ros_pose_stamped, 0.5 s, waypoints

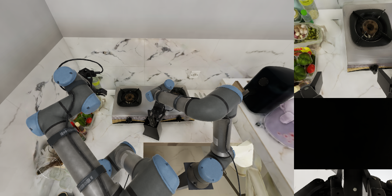R 290 5 220, -92 35 -18, -38 -90 21, 33. L 375 357 420, 47 -3 -88, -1 -100 2, 88. Camera -127 71 992, 64 -3 -77, -2 -100 2
right_pose: {position: {x: 0.2905, y: 0.0054, z: 0.2199}, orientation: {x: -0.735, y: 0.218, z: 0.640, w: 0.046}}
right_gripper: {position: 0.0329}
left_pose: {position: {x: 0.3753, y: 0.3565, z: 0.4205}, orientation: {x: 0.970, y: -0.001, z: 0.243, w: 0.013}}
left_gripper: {position: 0.0875}

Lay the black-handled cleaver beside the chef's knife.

right_pose: {position: {x: 0.2976, y: 0.0235, z: 0.3143}, orientation: {x: -0.733, y: 0.219, z: 0.643, w: 0.046}}
right_gripper: {position: 0.0004}
left_gripper: {position: 0.0876}
